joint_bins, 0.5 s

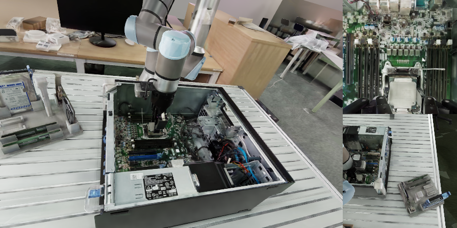R joints 57 -99 143 -135 -90 -122, 336 -61 55, 0 0 -100, -100 2 0, 44. Camera 769 -226 506, -69 34 -63, 25 94 23

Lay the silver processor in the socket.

128 131 129 124 128 128 13
